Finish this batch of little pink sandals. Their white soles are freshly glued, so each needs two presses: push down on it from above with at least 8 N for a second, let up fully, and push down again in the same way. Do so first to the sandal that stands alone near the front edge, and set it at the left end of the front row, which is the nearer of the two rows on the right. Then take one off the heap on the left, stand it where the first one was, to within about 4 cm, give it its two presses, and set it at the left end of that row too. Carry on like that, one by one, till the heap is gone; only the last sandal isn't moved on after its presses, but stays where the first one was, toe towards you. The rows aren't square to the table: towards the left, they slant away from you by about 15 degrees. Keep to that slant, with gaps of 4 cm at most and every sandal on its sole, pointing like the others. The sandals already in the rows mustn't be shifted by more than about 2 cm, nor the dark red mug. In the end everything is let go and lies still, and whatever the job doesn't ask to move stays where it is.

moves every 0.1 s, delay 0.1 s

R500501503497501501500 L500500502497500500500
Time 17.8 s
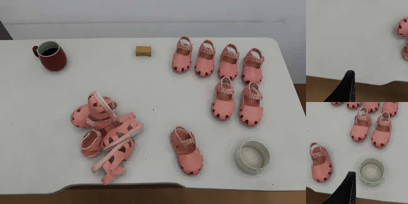C559 R580589279492564576600502509100 L421589274488571570599503514100

R500503507495502502500 L500499505494500500500
R500507515489504503488 L501498511488501501500
R500509522485505504488 L501494517483501501500
R499513527483506505484 L502492526482502502500
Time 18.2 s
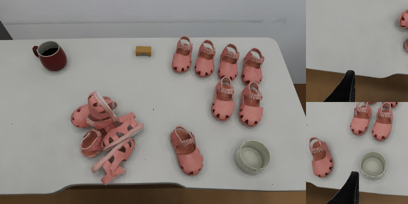C559 R580591280492572569600505506092 L421590275487578561599506514100

R500514529482508505489 L502493527483504499500
R501508522490506503495 L503494524489505499500
R501500514497502502500 L505494518495503501500
R495503517495499502490 L508495524494501501500
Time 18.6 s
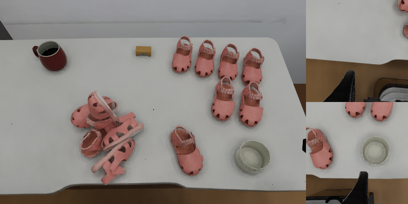C559 R580597286494584554599510496079 L422590281491589546600506508100

R491511523489498502490 L510496532491500500500
R484518528486497501485 L515498538490502498500
R481520528486496500490 L521499539492505495500
R478521527487495499487 L526500539494506493500
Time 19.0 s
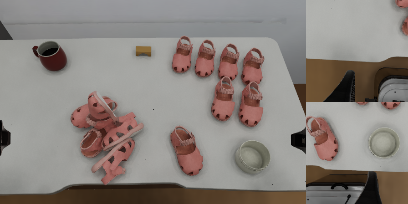C559 R576603291490591540599512498063 L425589290492593535600507504100

R477522525489494498491 L527502538494506492500
R475523524491494497487 L528503538495506492500
R474524522492494497491 L529504537496506492500
R473525520493494497488 L530505537497505493500
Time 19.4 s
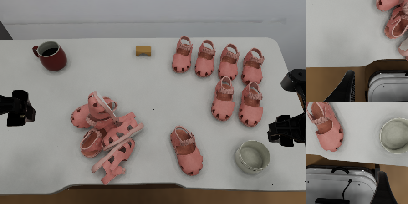C559 R568611297490597523599510502046 L433591301501596527600499498100

R472526519493494497492 L531506536497505493500
R471526517495494497489 L532507535498505493500
R471526516496495497492 L532507534499505492500
R471527514497495497490 L533509534499504492500
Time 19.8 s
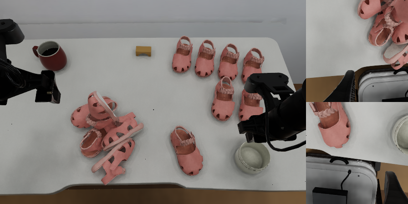C559 R559621300493599510599506508032 L442594312509597521600492494100

R470527513497494497493 L533510533499504493500
R470528511498494498490 L533511531499503493500
R469528510498494498493 L532511530499503493500
R469529508499495498493 L526509524499503494500
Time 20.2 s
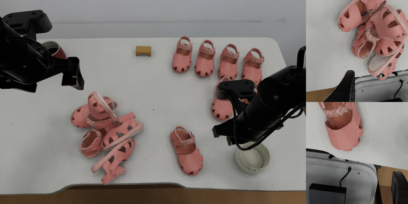C559 R550631302496600504599503514020 L452599322517597518598485491100

R468529507499495499500 L520507519500502496500
R470528505500495499500 L513503511
R473526504501495499500 L508501507
R478520504501497500500 L505499505
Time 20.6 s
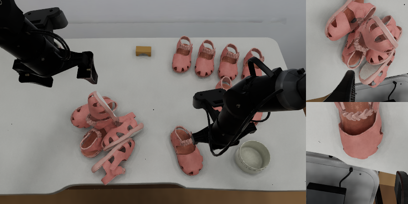C559 R541641303499600500598501519015 L457601326520597516598481490100

R482517504501497500500 L505499504
R484514504501497500500 L505499504
R485512503 L505499504
R487510503 L503499503
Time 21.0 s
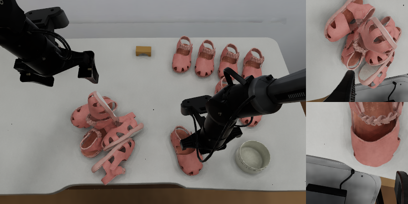C559 R536646302500600499598500522015 L457601327521596517598481489100

R489509504502498500500 L502499502
R491507504
R492506504
R491506504501498501500
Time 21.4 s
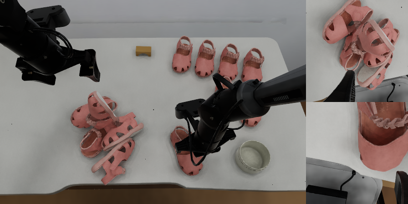C559 R533649302501600499597499523015 L458601328521596517597480489100

R491507504
R492506503
R493503503
R494501503
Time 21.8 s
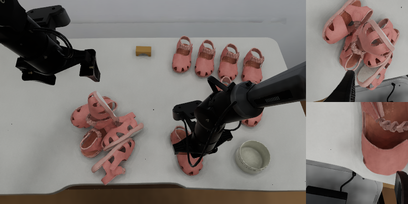C559 R532651302501600499597499524015 L458601328521596517597480489100

R495500504
R496500504
R496501503
R497501503
R498500502
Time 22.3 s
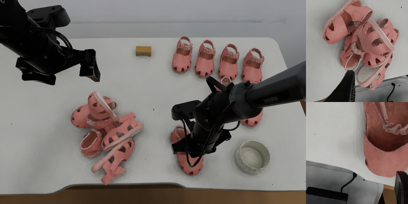C559 R531652302501600500597499524015 L458601328521596517597480489100

hold
hold
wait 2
R496511501
R494520501
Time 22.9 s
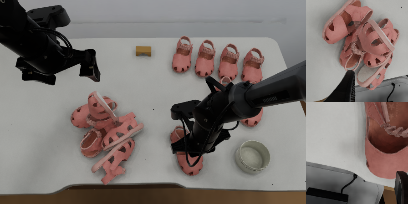C559 R531652303500600500597500524015 L458601328521596517597480489100

R493524502501501500500
R495521501
R498517501
R500514501
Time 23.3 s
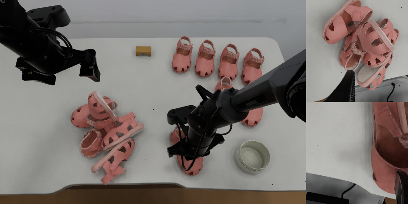C559 R529659303500600501597500524014 L458601328521596517597480489100

R500509501
R500509501
R500510500
R500512501
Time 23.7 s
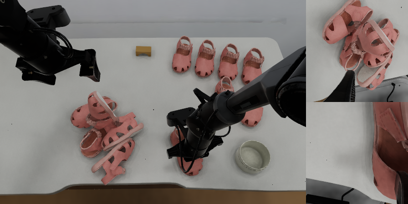C559 R529661303500600501597500524014 L458601328521596517597480489100

R500514501
R500516501
R500516501
R500515501
R500515501
R500515501
R500515501
R501515501
R501515501
R500515501
R500515500
R501515500
R501515501
R501515501
R500515501
R501515500
R501515500
R501515501
R501515500
R501506500
R501496501
R501488500
R501481500
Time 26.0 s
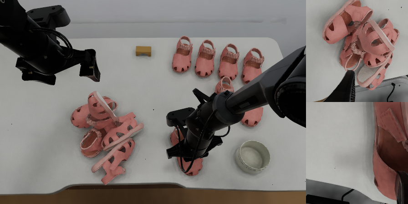C559 R529661303500600501597500524014 L458601328521596517597480489100

R502484500
R503489498
R505502496
R505509497
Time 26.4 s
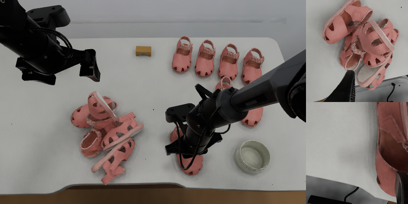C559 R527658304498600502597501524014 L458601328521596517597480489100

R505513497
R505514497
R503509499
R503509499
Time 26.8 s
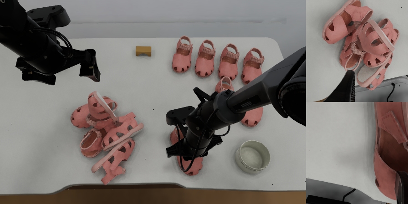C559 R528661304499600501597500524014 L458601328521596517597480489100

R503510498
R503512498
R503513499
R503515499
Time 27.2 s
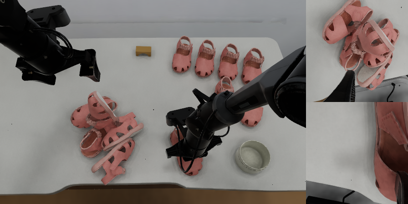C559 R528662304499600502597500524014 L458601328521596517597480489100

R503514499
R503513499
R503513498
R503513498
R503513498
R503513498
R503513499
R503513498
R503513499
R503513498
R503513499
R503513498
R503513498
R503513499
R503500499
R503486498
R504481498499501499509
R504478498499501499509
R504476500499500499524
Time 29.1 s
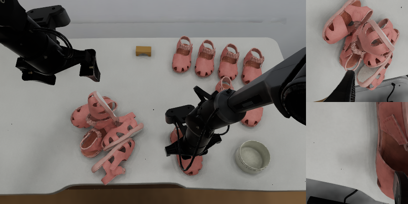C559 R527659304498600503597501524020 L458601328521596517597480489100

R504475502498500498520
R502482511499501498529
R500489520499501499521
R499495526499501499530
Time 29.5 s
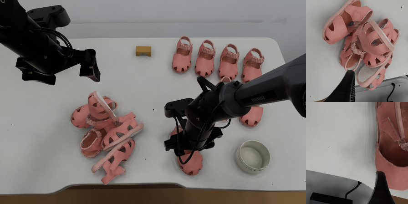C559 R526653306498600502597501524055 L458601328521596517597480489100

R500498526499501498521
R502507520498501498520
R503514515498501498511
R504524508498500498505
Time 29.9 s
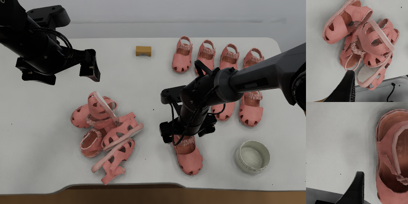C559 R524653315497600503597502523087 L458601328521596517597480489100

R504530503
R504528501
R502523503
R501513504
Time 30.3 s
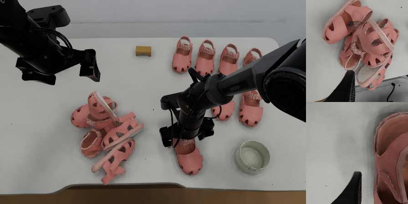C559 R525662315500600500597500524090 L458601328521596517597480489100

R501507504
R501502503501501500460
R502501502500501500460
R502500502500502500460
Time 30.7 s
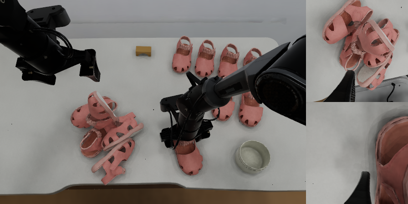C559 R525665316500600501597500524070 L458601328521596517597480489100

R502500502500501500460
R502500502500501500460
R502500502500502500460
R502500502500501500460
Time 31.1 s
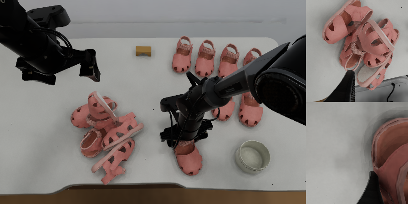C559 R525665316500600501597500524062 L458601328521596517597480489100

R502495501
R501490501
R501478500
R500467500
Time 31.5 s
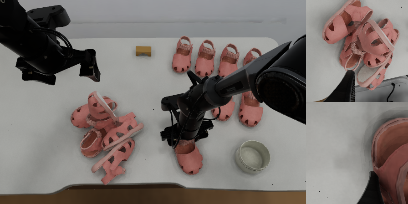C559 R525664317499600501597500523062 L458601328521596517597480489100

R501466498
R503471496
R504482495
R504490496
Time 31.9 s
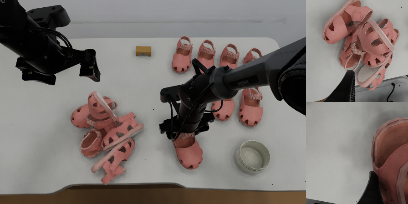C559 R524655318498600502597501523062 L458601328521596517597480489100

R504495496
R504496496
R503496496
R503496496
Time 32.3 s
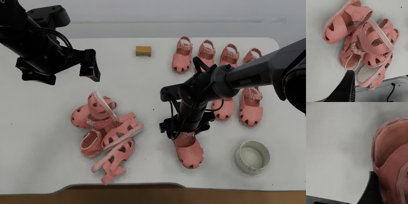C559 R524654317498600502597501523062 L458601328521596517597480489100

R503497497
R503499497
R502500498
hold
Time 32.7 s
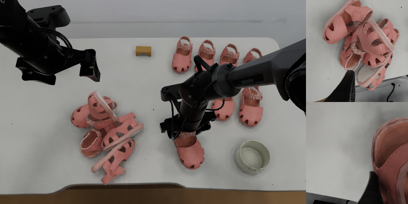C559 R525653317499600501597501523062 L458601328521596517597480489100

hold
hold
R502500504500502499490
R503500509500504499490
R506501521499507499490
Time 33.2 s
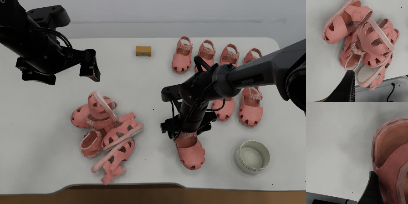C559 R525653317500600501598500522062 L458601328521596517597480489100

R508502531499510500490
R511504538499512500490
R512505539499513499490
R512505539499514499490
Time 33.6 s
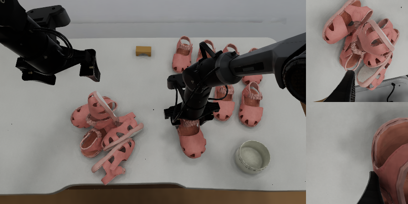C559 R528653326500600500599500511062 L458601328521596517597480489100

R512505539499513499490
R512505539499512500490
R513506539499512500490
R513506539499511500490
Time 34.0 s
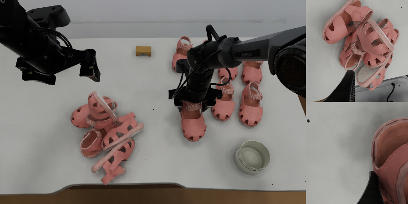C559 R532654339501600500600499497062 L458601328521596517597480489100

R512506539500511500490
R512505539500511501490
R512505539501511501490
R512505539501510501490
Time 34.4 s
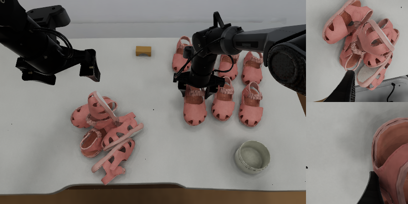C559 R536655351501600500599499484062 L458601328521596517597480489100

R511506535501509501490
R508505525501507501490
R505510517501505501490
R503514514501504501490
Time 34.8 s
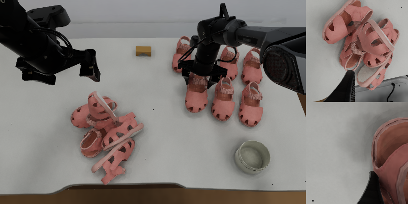C559 R540657361500600501597500475062 L458601328521596517597480489100

R502515512
R501515509
R500513506
R499512504
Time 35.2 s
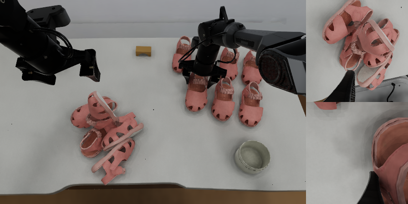C559 R541661364500600501596500473062 L458601328521596517597480489100

R499511504
R498510505
R498509505
R498509505
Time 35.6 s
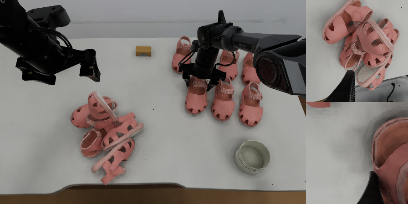C559 R541664363501600500596499473062 L458601328521596517597480489100

R498506506
R498504507
R497502507502501502518
R497502507502501502518
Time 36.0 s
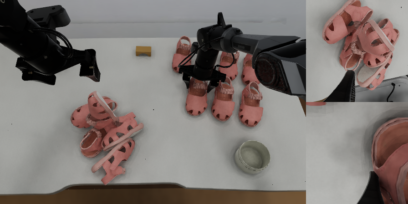C559 R541665363501600499596499473063 L458601328521596517597480489100

R497502507502501501514
R498503504
R498502502
R499501501
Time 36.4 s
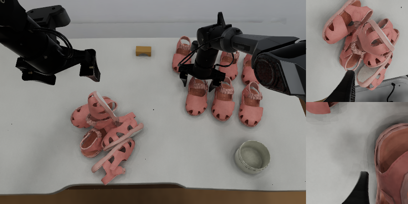C559 R541665364501600501596500472078 L458601328521596517597480489100

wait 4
R500493500 L500502500502502501500
R500486499 L499504500503503503500
R500472498 L498508500507507506500
R501459496 L496512498510509508500
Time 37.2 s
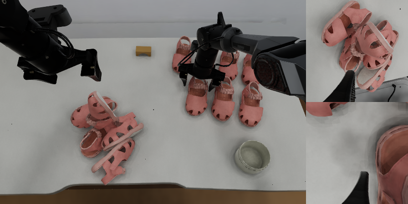C559 R541664365500600502596500472078 L459601328521596519597481487100

R502464494499500501500 L495510498509508508500
R507467486498500502500 L495510499511510508500
R511469478498501504500 L495511499513512510500
R516472470498502506505 L495513499514514511495
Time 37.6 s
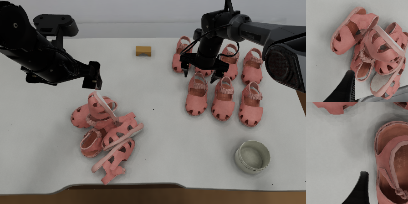C559 R541653364498600503596503471078 L458605328515595526597491476100

R518474468500502508505 L494514499515516511495
R518476469501502509505 L494514500515516510500
R518477469501502509500 L495514500515517510500
R518477469502502509500 L496515500514518509500
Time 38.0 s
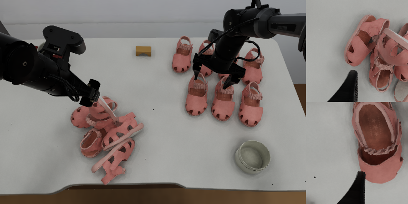C559 R547645354490599501594510467084 L456611327510592538591507459096

R518478468502502509500 L497515500514519508500
R518478468502502510505 L496516500514520507500
R518478467501502510505 L496517500514520507500
R518478467501502510505 L495521498512520505500
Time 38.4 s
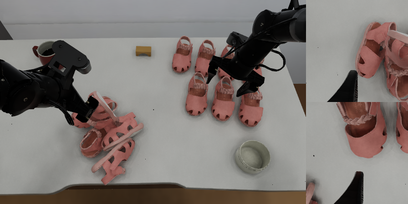C559 R553638343479598503591520463088 L456616327511586549579523443096

R517478467501502509500 L495526496510520503500
R517479467502502509500 L496530495508521499500
R517479466502502509500 L497531496508521495500
R517479466501502510505 L498531495505518489495
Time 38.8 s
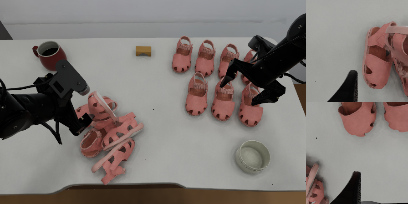C559 R560631333469595506586530459091 L454624327521581555563532429096

R515480467501502509505 L500528494503516486495
R509486474500501507500 L501519494502511488500
R506488475499500506500 L502515493501508488500
R505489477499499506500 L501513493500505488500
